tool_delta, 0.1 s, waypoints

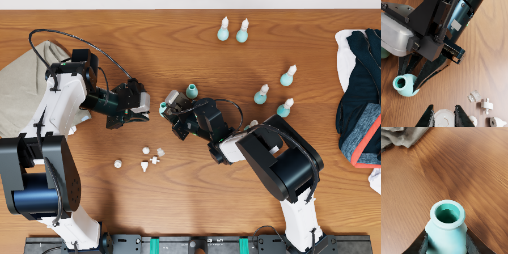R -62 865 352, -76 41 51, 56 1 83, 26. L -112 767 299, 73 68 -2, 0 -4 -100, 18. Camera 908, 1 94 33, 100 -1 0

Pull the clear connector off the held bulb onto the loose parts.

R517517520484507506491 L459537508501498504486
